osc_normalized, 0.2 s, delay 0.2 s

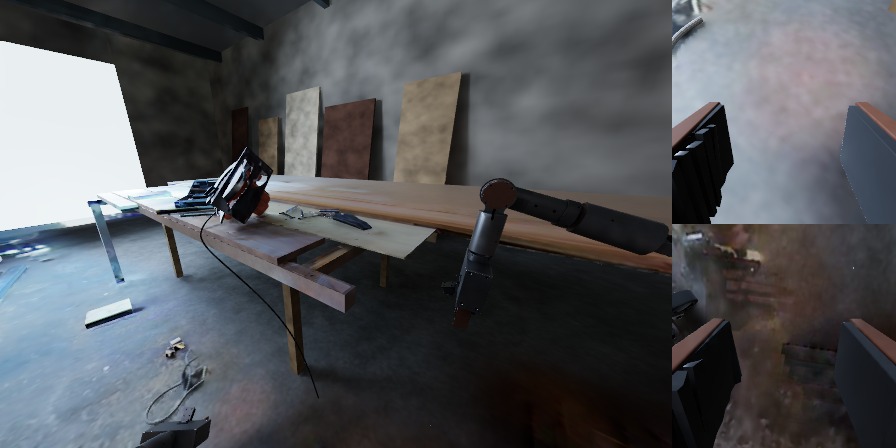R 573 -287 -105, 1 11 -99, 86 -51 -4, 40. L 649 461 -564, 72 1 -69, 3 -100 1, 44. Base. Camera 132 -2 258, 96 0 -29, 0 -100 -2

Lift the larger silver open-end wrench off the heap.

[0.076, -0.017, 0.238, 0.123, -0.070, -0.037, -0.07, 0.000, 0.000, 0.000, 0.000, 0.000, 0.000, -0.20, 0.000, 0.000, 0.000]
